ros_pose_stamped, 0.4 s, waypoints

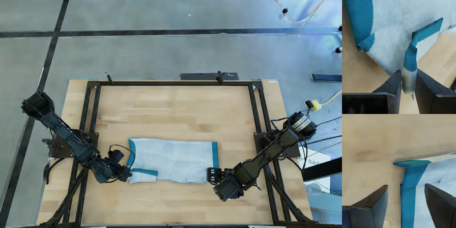R -155 -205 75, 18 11 -98, 4 99 12, 38. L -151 224 48, -16 -67 -73, -31 -66 68, 12. Camera -298 38 1049, 41 -1 -91, -1 -100 1
right_pose: {position: {x: -0.1553, y: -0.2046, z: 0.0745}, orientation: {x: 0.024, y: 0.994, z: 0.057, w: 0.090}}
right_gripper: {position: 0.0381}
left_pose: {position: {x: -0.1510, y: 0.2242, z: 0.0479}, orientation: {x: 0.912, y: -0.177, z: -0.014, w: 0.370}}
left_gripper: {position: 0.0116}

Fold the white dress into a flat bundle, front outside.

right_pose: {position: {x: -0.1463, y: -0.2016, z: 0.0665}, orientation: {x: 0.034, y: 0.997, z: 0.052, w: 0.037}}
right_gripper: {position: 0.0383}
left_pose: {position: {x: -0.1510, y: 0.2245, z: 0.0476}, orientation: {x: 0.912, y: -0.176, z: -0.016, w: 0.370}}
left_gripper: {position: 0.0000}
